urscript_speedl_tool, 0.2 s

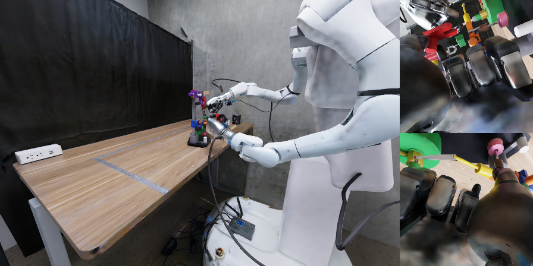R 56 135 923, -27 86 -42, 91 8 -41, 29, tips -23 -141 244, -21 -181 244, -5 -143 145, 21 -137 143, 37 -147 131. L 95 108 766, 28 -26 92, -90 26 34, 13, tips -39 156 227, -40 181 227, -20 155 132, 0 156 130, 15 166 116. Camera 294, 0 26 97, 100 0 0

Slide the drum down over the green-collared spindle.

speedl(in_tool([0.000, -0.005, -0.066, 0.00, 0.00, 0.00]), a=5) # right
rq_move(169) # right
set_thumb([0.000, 0.000, 0.000]) # right
set_index([0.000, 0.000, 0.000]) # right
set_middle([0.000, 0.000, 0.000]) # right
set_ring([0.000, 0.000, 0.000]) # right
set_little([0.000, 0.000, 0.000]) # right
speedl(in_tool([0.000, 0.000, 0.000, 0.00, 0.00, 0.00]), a=5) # left
rq_move(255) # left
set_thumb([0.000, 0.000, 0.000]) # left
set_index([0.000, 0.000, 0.000]) # left
set_middle([0.000, 0.000, 0.000]) # left
set_ring([0.000, 0.000, 0.000]) # left
set_little([0.000, 0.000, 0.000]) # left
